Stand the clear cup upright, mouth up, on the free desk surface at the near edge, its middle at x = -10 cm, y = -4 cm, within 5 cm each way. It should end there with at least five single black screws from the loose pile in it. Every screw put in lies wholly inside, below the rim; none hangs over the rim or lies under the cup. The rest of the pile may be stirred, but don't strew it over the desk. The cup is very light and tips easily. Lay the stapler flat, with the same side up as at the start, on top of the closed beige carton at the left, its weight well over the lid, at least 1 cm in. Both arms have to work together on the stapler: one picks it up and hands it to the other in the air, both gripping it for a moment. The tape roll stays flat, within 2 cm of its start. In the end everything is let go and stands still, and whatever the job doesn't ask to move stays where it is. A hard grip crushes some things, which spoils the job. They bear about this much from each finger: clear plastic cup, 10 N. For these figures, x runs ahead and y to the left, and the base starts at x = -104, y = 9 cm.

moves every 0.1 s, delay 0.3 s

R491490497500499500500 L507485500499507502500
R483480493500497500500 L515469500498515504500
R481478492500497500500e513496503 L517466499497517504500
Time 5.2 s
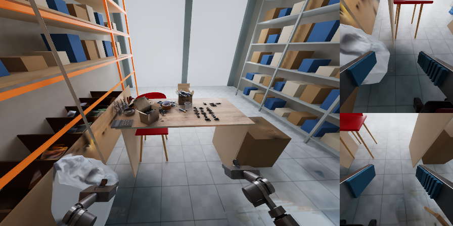C530 R597671370503566575600497500075e602633250 L407690351499568573600500501074e400637232 E500530

R481477493500497500500e517495506 L517464500497517504500
R483477492499496499500 L517465499497517504500
R482477493500496499500 L517465499497517504500
R481477493500497499500 L517466499497517504500
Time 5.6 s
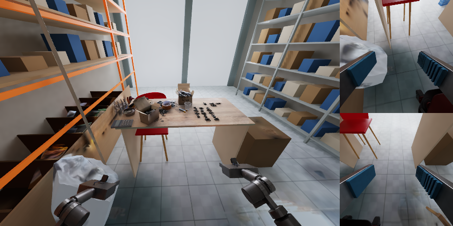C530 R589662367499566575600498504075e603633251 L413677351511572568598506479074e389634237 E500530

R481478493500497500500e514492513 L517465499498517504500
R480477493500497500500e518490515 L517464499498517504500
R482478492500496498500 L517465499497517505500
R481476493500497500500 L517465499497517505500
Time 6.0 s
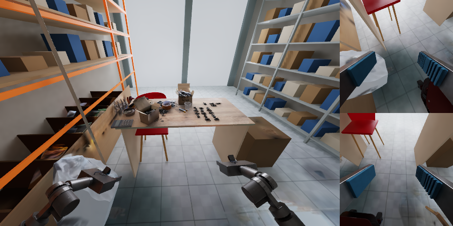C530 R579652364494566575600498509075e604631254 L420662351523576561589509455074e378627250 E500530

R482477493500497500500 L516465499497517504500
R481478492500497500500e502492517 L516464499497517504500
R480477492500497500500e503490519 L517464498498517504500
R482477493500497499500 L517464498498517504500
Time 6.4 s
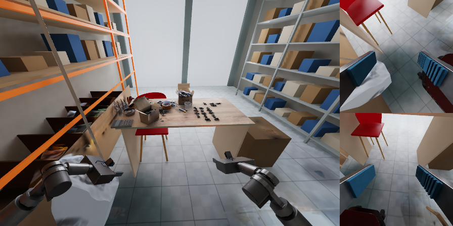C530 R572642361491566574599498513075e606628260 L428647350532580550574512434074e371616266 E500530

R481477493500497500500 L516464498497517504500
R481477493500497500500 L517463499497516504500
R481477493500497500500 L516465499497516504500
R480477493500496500500e491488520 L517464498497517504500
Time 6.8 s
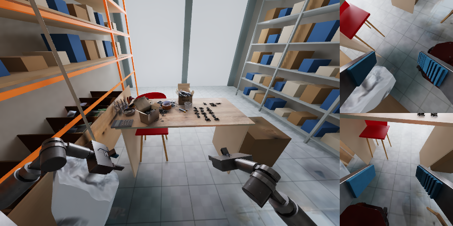C530 R563633358488566574598498518075e604625268 L434632350538584538554513417074e371603281 E500530

R481477493500497500500e491487520 L516464498497517504500
R482477493500497500500 L516463499498517504500
R481477493500497500500 L517465498498516504500
R481477493500497500500 L516465498498516504500
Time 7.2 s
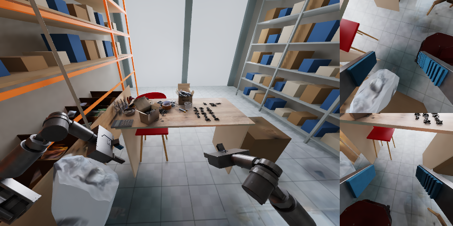C530 R554623355484567573597499523075e599621275 L441617350540588524531511406074e377587293 E500530

R480477493500497500500 L516465498497517504500
R480477493500497500500 L516465498497517504500
R481477493500497500500 L516465498497516504500e540463512
R481477492500497500500 L517464498497516504500e587485510
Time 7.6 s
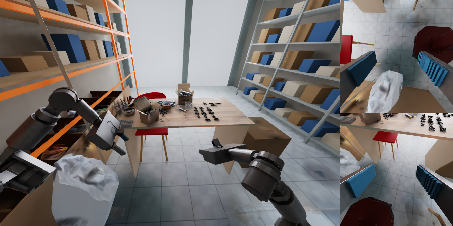C530 R545613352480567572596499527075e591615283 L448603349539592510506508401074e389572302 E500530

R481477492500497500500 L516468496501515502500
R489486496 L514482492497510501500e550483498
R498495499 L504491500496503502500e518479499
R493489497500499499500 L508483498501507501500
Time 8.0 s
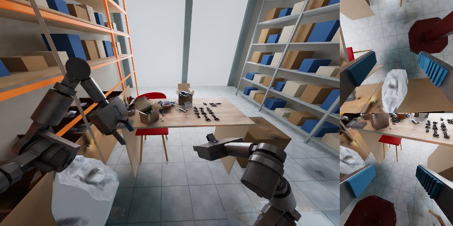C530 R537603349476567571595500532074e585609287 L455588348534594500481506402074e409560307 E500530

R493489497 L506484499500507501500
R498495499e513486492 L501492502497503502500e504476500
R493489497500498500500e509480496 L506483500501507501500
R494488497 L506483499500507501500
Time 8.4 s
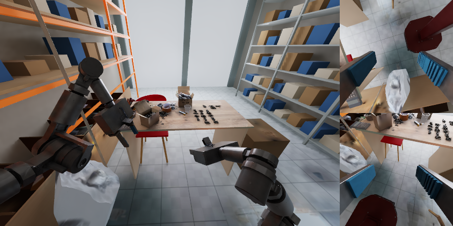C530 R531607347475566571594499534075e582610284 L455591347532595494473503404074e417560307 E500530

R498494499 L502491502497503501500e504474500
L500496503
R502499499 L500497501
hold
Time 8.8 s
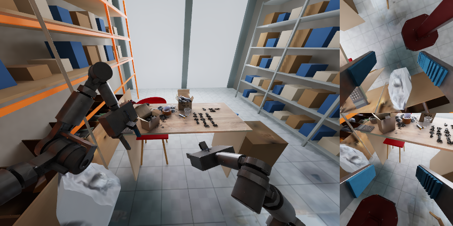C530 R530612349474566570594500535075e586613284 L458595350529595489466500406074e420560308 E500530

hold
hold
E500637
E500637
E500591
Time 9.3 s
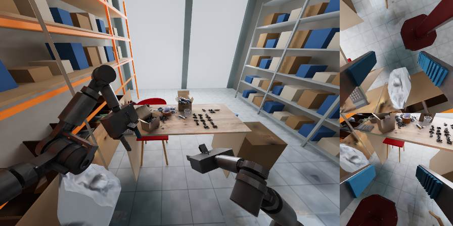C530 R530615349474567570593499535075e587614283 L458597349529595490467500406074e421559308 E500537

E500526
hold
hold
B505498501
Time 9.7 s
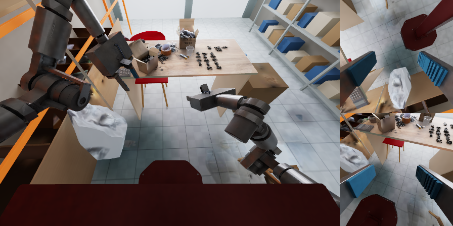C558 R533605347474567570593499535075e590605281 L461587348529595490467500406074e424550306 E500557

B510497501
B514496501
B517495501
B518495501
B518495501
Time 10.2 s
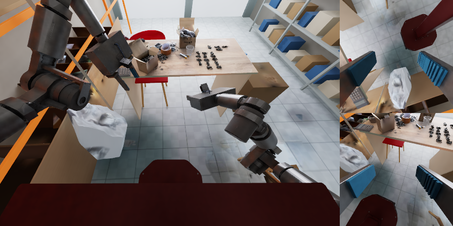C558 R529610342475567570594499535075e586610276 L457592343529595489466500406074e419555302 E500557

B518495501
B517495501
B517494501
B517494501
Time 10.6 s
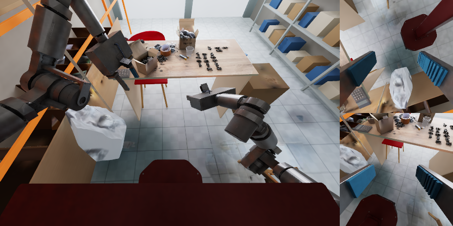C557 R531607346474567570594499535075e587606279 L458588347529595490466500406074e421551305 E500557

B518494500
B518495500
B518495501
B517495501
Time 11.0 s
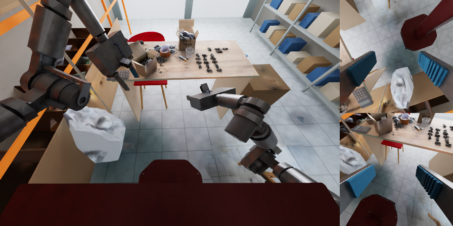C557 R534610346476567570594499533075e589609278 L462591349529595489464500407074e423554308 E500557

B517495501
B517495501
B518495501
B518494501
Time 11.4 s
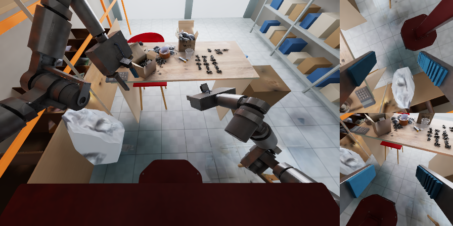C557 R531605348474567570593499536075e588604282 L459586348529595490467500406074e421549306 E500557

B518494501
B518494501
B517495501
B517495500
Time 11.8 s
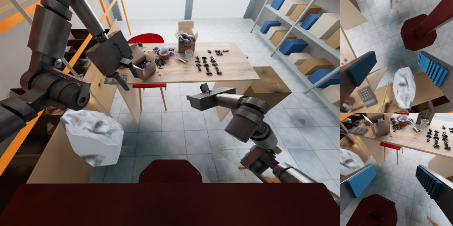C558 R531606348475567570594499535075e588605282 L459588350529595490466500406074e421550308 E500557

B517495500
B518495501
B518495501
B518494501
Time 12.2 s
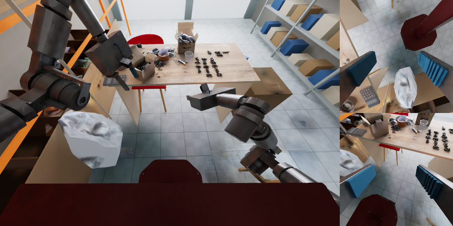C558 R526606344475567570594499534075e581606277 L453588346529595489465500406074e415551305 E500557

B518494501
B517494501
B517495501
B517495501
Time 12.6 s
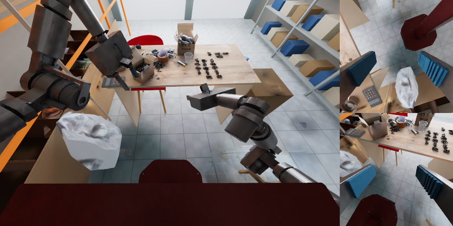C558 R530611345474567570594499535075e587610279 L458593346529595490466500406074e420556304 E500557

B517495501
B518495500
B518495500
B518495501
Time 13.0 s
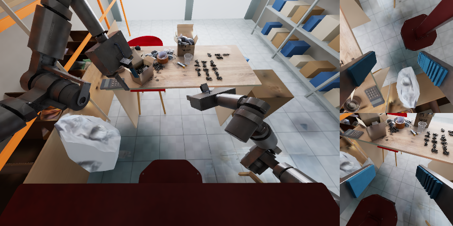C557 R526607349474567570593499536075e584607284 L454589350529595490467500406074e417552308 E500557

B518494501
B517494501
B517494501
B517495500
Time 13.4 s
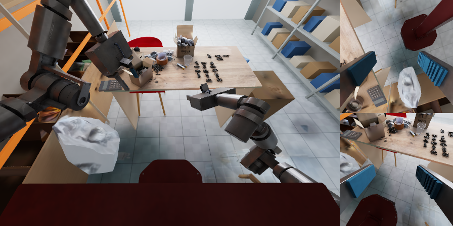C558 R528608345476567570594499533075e583607278 L455590348529595489465500406074e417552306 E500557

B517495501
B518495501
B518495501
B518495500
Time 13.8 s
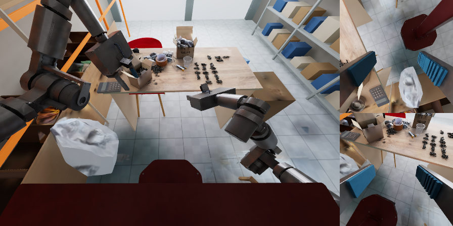C557 R532606346475567570594499535075e589605280 L460588348529595490466500406074e422550306 E500557

B518495501
B517494501
B517494501
B517494501
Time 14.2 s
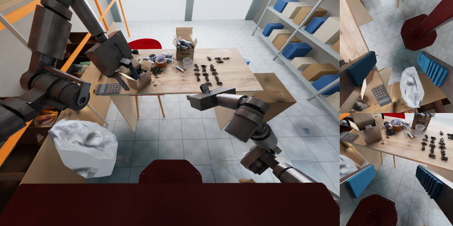C558 R531607345474567570593499536075e588606279 L459589346529595490467500406074e422551303 E500557

B518495501
B518495500
B518495501
B518495501
